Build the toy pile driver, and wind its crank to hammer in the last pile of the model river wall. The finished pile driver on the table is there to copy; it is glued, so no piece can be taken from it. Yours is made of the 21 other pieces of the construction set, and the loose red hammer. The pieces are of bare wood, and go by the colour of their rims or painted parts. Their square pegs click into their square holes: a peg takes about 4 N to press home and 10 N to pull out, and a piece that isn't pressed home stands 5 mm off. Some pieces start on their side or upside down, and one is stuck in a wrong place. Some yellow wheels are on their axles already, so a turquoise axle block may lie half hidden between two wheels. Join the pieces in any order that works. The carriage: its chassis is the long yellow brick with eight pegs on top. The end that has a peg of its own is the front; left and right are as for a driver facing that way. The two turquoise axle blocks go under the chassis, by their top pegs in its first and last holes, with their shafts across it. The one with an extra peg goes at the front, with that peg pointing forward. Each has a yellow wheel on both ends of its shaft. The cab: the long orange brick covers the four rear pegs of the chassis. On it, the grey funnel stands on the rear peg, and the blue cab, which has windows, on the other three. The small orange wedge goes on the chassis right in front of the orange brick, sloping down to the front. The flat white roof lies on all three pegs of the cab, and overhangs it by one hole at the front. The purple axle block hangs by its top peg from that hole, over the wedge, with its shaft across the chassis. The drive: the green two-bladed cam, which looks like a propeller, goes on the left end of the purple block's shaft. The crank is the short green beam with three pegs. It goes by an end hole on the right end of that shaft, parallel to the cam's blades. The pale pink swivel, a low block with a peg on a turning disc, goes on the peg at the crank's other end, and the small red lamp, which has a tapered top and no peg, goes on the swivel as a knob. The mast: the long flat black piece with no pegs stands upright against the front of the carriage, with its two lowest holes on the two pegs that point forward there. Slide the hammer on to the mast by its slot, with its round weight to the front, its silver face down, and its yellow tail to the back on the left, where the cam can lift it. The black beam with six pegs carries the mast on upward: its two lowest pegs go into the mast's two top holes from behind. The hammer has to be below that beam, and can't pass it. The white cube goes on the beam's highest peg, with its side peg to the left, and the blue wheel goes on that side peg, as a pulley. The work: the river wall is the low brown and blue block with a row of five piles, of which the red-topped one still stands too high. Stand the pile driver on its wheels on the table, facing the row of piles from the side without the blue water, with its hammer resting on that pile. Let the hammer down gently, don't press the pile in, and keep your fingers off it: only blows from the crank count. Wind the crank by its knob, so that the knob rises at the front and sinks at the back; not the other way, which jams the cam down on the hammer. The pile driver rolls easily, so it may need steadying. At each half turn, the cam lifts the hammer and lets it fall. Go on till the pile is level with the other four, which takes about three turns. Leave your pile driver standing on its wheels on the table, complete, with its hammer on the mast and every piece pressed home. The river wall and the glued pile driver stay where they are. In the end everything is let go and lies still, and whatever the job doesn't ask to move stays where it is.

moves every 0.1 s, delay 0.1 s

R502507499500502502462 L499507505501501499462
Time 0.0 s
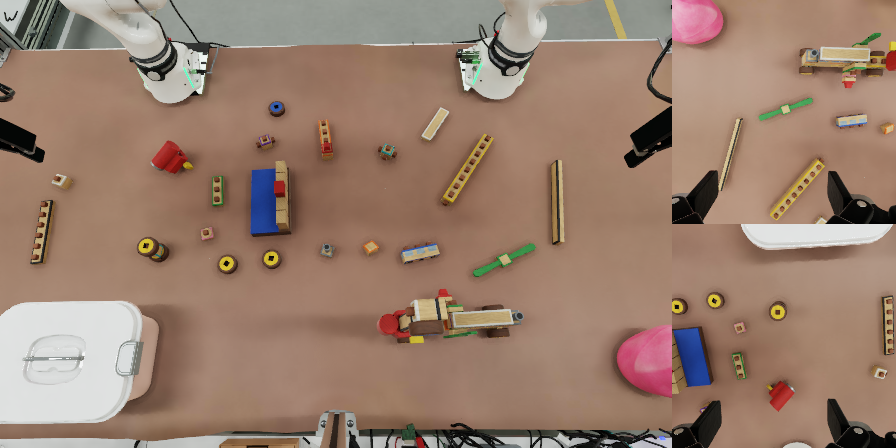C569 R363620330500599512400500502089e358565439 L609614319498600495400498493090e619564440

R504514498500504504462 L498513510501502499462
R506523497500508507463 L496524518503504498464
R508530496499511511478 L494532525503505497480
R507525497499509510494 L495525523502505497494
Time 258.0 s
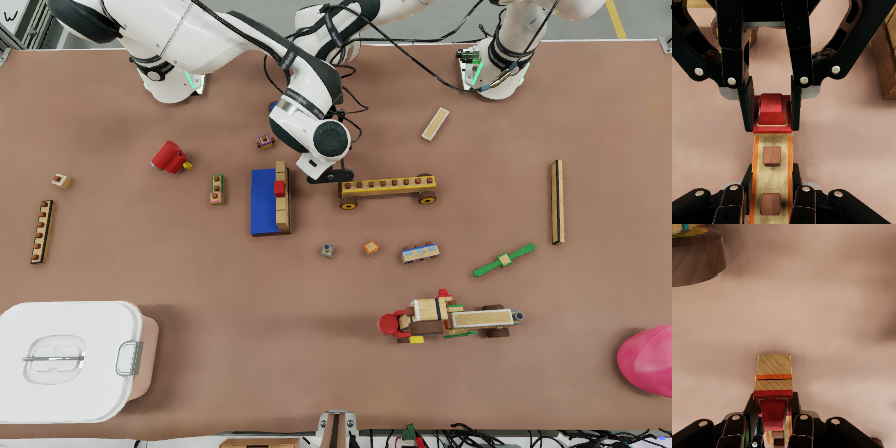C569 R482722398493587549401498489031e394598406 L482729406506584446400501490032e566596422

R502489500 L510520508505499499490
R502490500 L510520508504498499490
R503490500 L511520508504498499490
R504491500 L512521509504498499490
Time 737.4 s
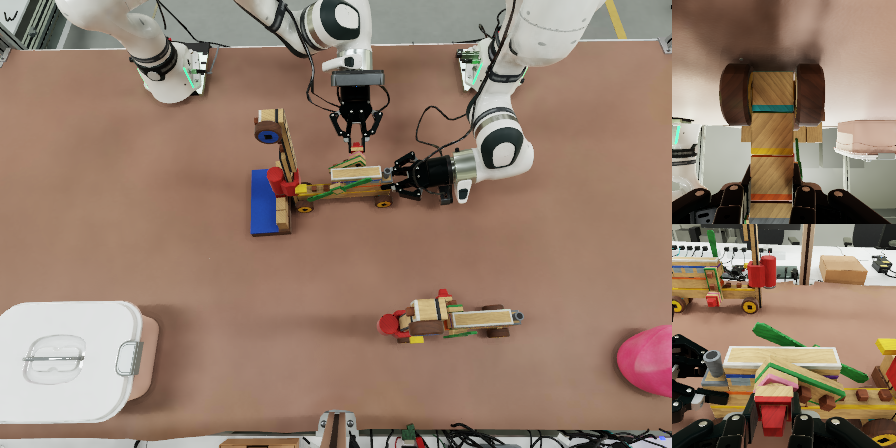C569 R504694377502551414400496495031e407588428 L520709363403525495505500400032e593582414

R507533498 L502502501
R502532498499499497490 L502502501
R499531497498500497490 L502502501
R495530497498500497490 L502502501
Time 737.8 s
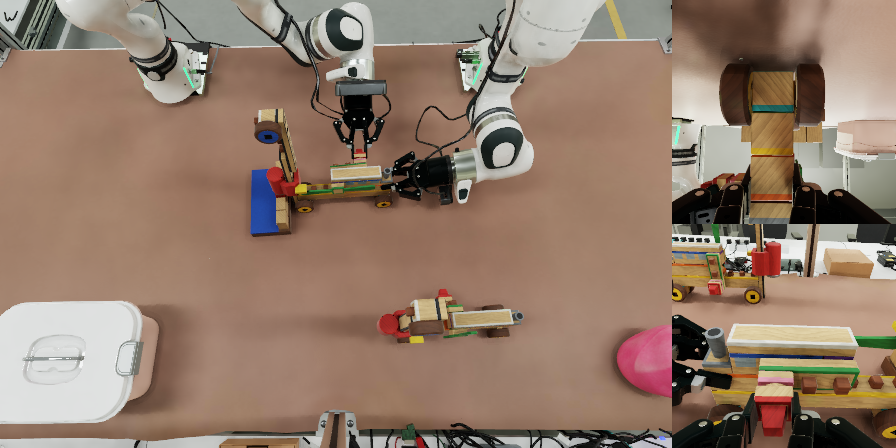C569 R506703377502551414400495494031e410593427 L520709363403525495505499400032e593582414

R492529497498500497490 L503502501
R487530497499500497490 L503502501
R483531497 L503502501
R479530497 L503502501
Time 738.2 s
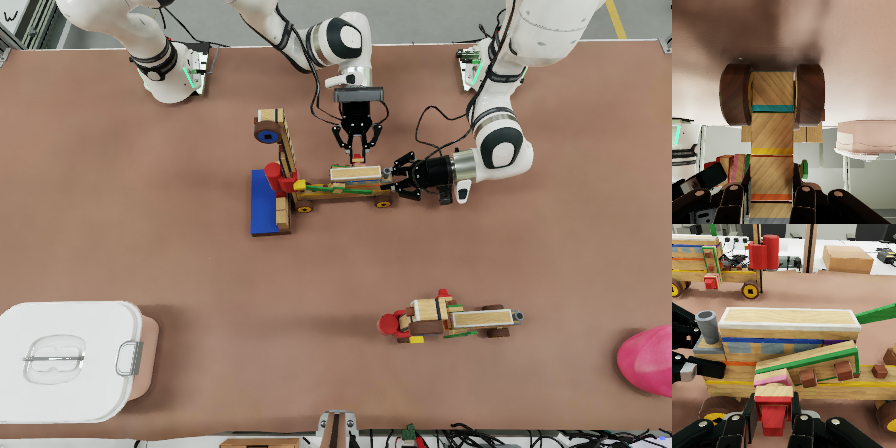C569 R505708376502550413400495495031e412596426 L520709363403525495505499400032e593582414

R475529497 L503502501
R472525497 L504502501
R471520497499498497490 L504502501
R473512497499497497490 L505502501
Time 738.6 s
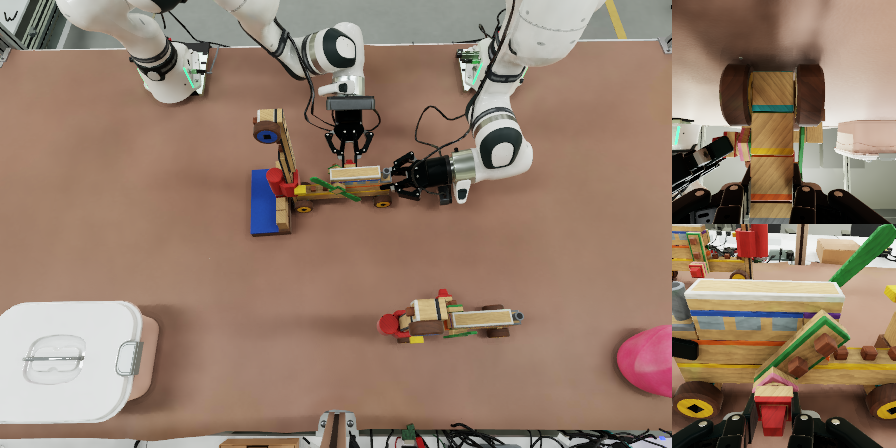C569 R498715376501550413400494496031e412597425 L520709363403525495505499400032e593582414

R473507497500497497490 L505502501
R473502499500497496490 L505502501
R472499499500497496490 L505502501
R472495499500496496490 L505502501
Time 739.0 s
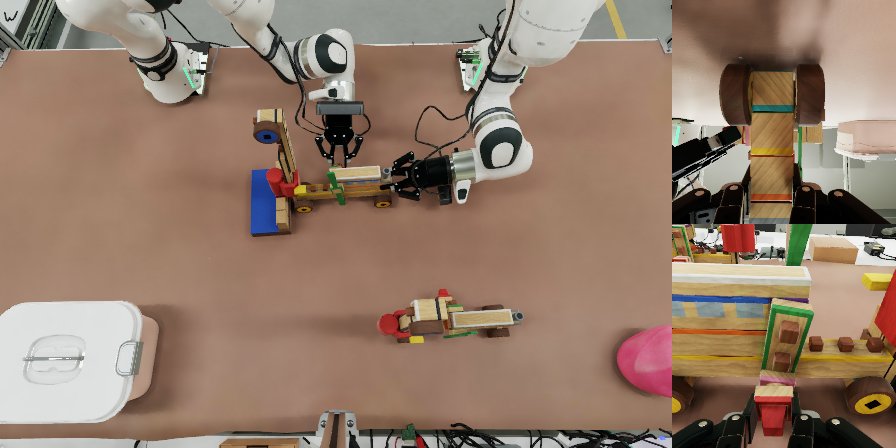C569 R491718375499550413400494497031e410596424 L520709363403525495505499400032e593582414

R472492498500496496490 L505502501
R472489498500496496490 L505502501
R473485498500496496490 L505502501
R475481498500496496490 L505502501
